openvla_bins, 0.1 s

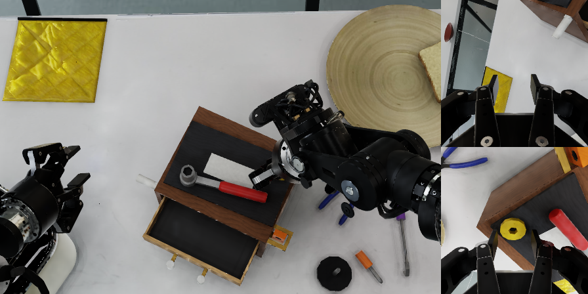R 95 29 1071, -13 11 99, -86 48 -17, 48. L -220 26 1022, 32 -44 84, 23 89 39, 45. Camera 1175, 0 -33 -94

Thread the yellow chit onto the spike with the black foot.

128 128 128 128 128 128 141 128 128 128 128 128 128 133
